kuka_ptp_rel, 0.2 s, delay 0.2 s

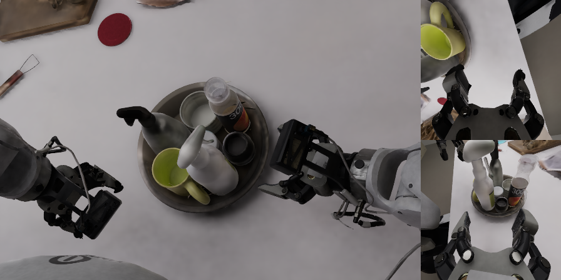R joints -38 -13 4 -112 -41 -28 -10, 312 -124 162, 23 90 -37, 96 -28 -8, 94. L joints -29 -33 51 -130 47 -38 -29, 225 184 149, -13 -22 -97, -86 51 0, 96. Camera 130 -225 859, 29 27 -92, 8 -96 -26

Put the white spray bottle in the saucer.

R: PTP_REL {A1 0.15, A2 1.01, A3 0.09, A4 -1.55, A5 0.80, A6 1.59, A7 1.74}
R: GRIP(95.0)
L: GRIP(97.7)
